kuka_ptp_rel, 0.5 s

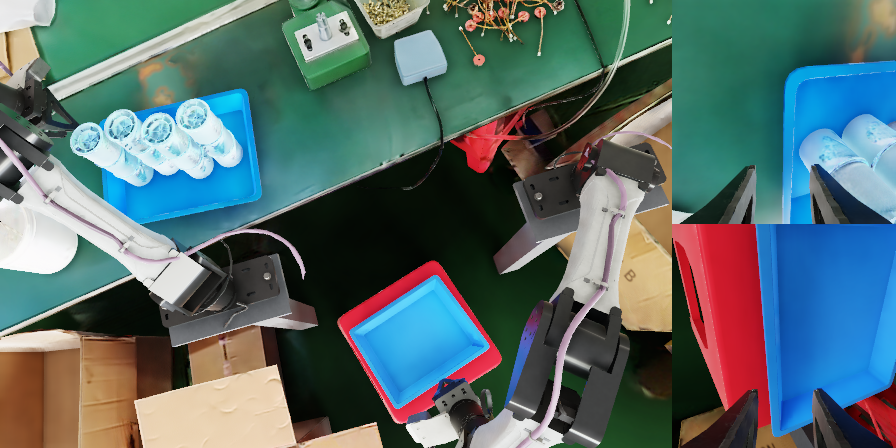R joints 140 161 102 -46 20 36, -261 -12 -162, 40 11 -91, 87 26 42, 28. L joints 34 133 116 -88 13 40, 342 498 100, -9 -33 -94, -6 -94 33, 27. Camera -158 36 830, 26 7 -96, -26 -96 -14

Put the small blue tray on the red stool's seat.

END
